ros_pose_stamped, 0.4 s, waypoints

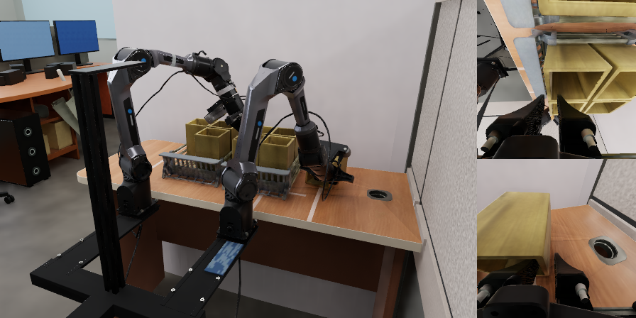R 335 -345 34, 78 -20 -59, -25 -97 0, 25. L 244 -91 178, 3 -49 -87, 100 2 2, 22. Camera -770 -462 515, 87 35 -36, 37 -93 0
right_pose: {position: {x: 0.3353, y: -0.3452, z: 0.0337}, orientation: {x: 0.885, y: -0.114, z: 0.447, w: 0.058}}
right_gripper: {position: 0.0245}
left_pose: {position: {x: 0.2442, y: -0.0908, z: 0.1777}, orientation: {x: 0.677, y: 0.691, z: -0.171, w: 0.186}}
left_gripper: {position: 0.0220}

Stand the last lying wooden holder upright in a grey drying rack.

right_pose: {position: {x: 0.3364, y: -0.3451, z: 0.0325}, orientation: {x: 0.885, y: -0.113, z: 0.448, w: 0.057}}
right_gripper: {position: 0.0000}
left_pose: {position: {x: 0.2468, y: -0.0359, z: 0.2081}, orientation: {x: 0.651, y: 0.718, z: -0.129, w: 0.208}}
left_gripper: {position: 0.0224}
